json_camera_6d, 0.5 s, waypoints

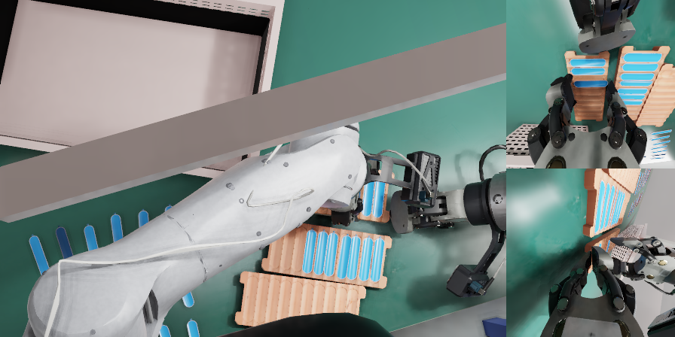R 200 65 1169, -81 15 57, -58 -9 -81, 0. L 141 36 1159, 27 18 95, -14 98 -15, 56. Camera 1186, 0 -16 -99
{"right": {"position": [0.200, 0.065, 1.169], "rotation": [0.069, 0.985, -0.156, -0.582, -0.087, -0.808], "gripper": 0.000}, "left": {"position": [0.141, 0.036, 1.159], "rotation": [0.954, 0.093, -0.285, -0.140, 0.979, -0.151], "gripper": 0.056}}

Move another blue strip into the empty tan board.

{"right": {"position": [0.200, 0.065, 1.169], "rotation": [0.068, 0.985, -0.156, -0.582, -0.088, -0.808], "gripper": 0.000}, "left": {"position": [0.095, 0.077, 1.140], "rotation": [0.958, 0.101, -0.267, -0.146, 0.977, -0.155], "gripper": 0.050}}
